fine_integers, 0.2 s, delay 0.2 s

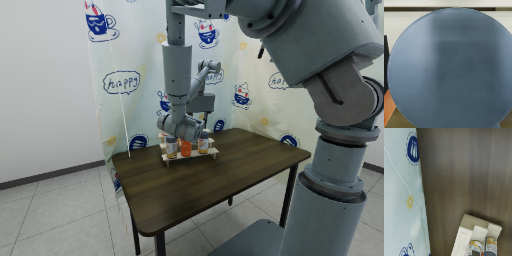R 378 -385 530, 30 4 -95, -95 4 -30, 88. L 411 81 169, 15 -4 -99, -23 -97 0, 68. Camera -303 570 430, 81 -51 -30, -54 -84 0
37828,-38483,52992,-20080,20712,-2662,8784,41062,8077,16886,30884,-3665,2448,6812

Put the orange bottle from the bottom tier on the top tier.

37830,-38482,53005,-20075,20720,-2682,8697,41006,8201,19683,30899,-3652,2415,6826
